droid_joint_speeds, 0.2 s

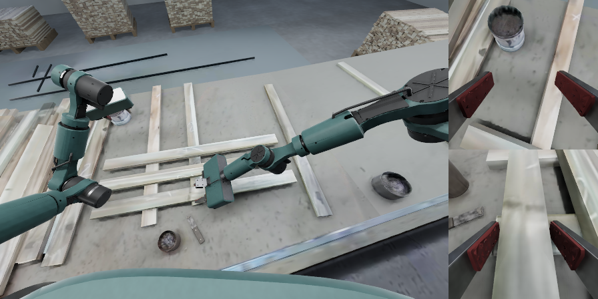R joints 7 99 133 78 -1 8 -98, 419 117 33, -15 68 -72, 98 21 -1, 53. L joints -143 -83 115 -105 6 116 -50, 697 462 141, 45 28 -85, 53 -85 0, 70. Base. Head 3 58. Camera 260 3 570, 54 4 -84, 4 -100 -3

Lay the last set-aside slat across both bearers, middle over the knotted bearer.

[0.05, 0.00, 0.00, 0.01, 0.00, -0.01, 0.00, 0.19, 0.00, 0.00, 0.00, 0.00, 0.00, 0.00, 0.00, 0.19, 0.000, 0.000, 0.00, 0.00, 0.00]
